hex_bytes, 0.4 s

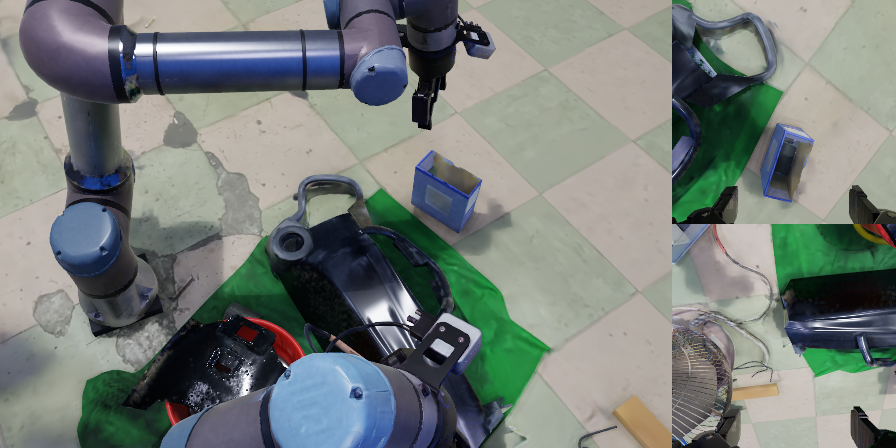R 131 680 191, 46 86 22, -41 -1 91, 88. L 174 805 781, 14 99 6, 35 -11 93, 88. Camera 1121, 0 83 55, 100 0 0

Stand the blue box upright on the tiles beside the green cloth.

8008008008008008000006498C4B9D8D48939F5000
